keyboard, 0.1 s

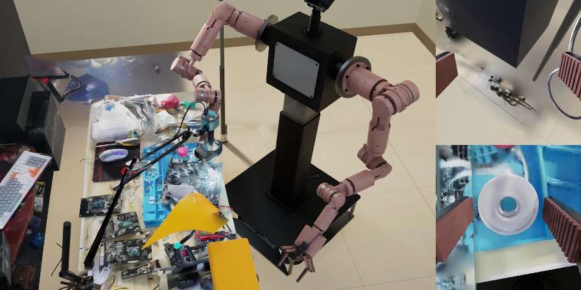R -86 1481 1502, -26 97 1, 5 0 100, 62. L 256 1519 899, -54 67 -51, -69 -1 72, 81. Base. Camera 1512, 0 69 72, 100 0 0

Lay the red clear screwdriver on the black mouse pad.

R> z2
